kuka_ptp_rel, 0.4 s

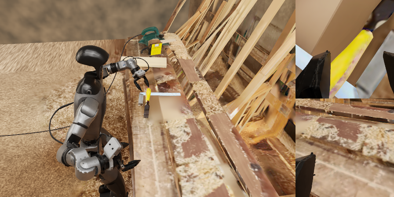R joints 24 -51 -78 -3 43 43 84, 169 -354 210, 86 46 -24, 45 -89 -7, 80. L joints -10 75 16 -5 -21 25 -72, 280 250 91, 44 -53 -73, -87 -45 -19, 50. Camera 166 -857 829, 10 80 -59, 99 -12 0

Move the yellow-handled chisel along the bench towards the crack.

L: PTP_REL {A1 -9.37, A2 1.07, A3 -10.19, A4 4.96, A5 3.40, A6 -3.64, A7 -2.99}
L: GRIP(49.8)
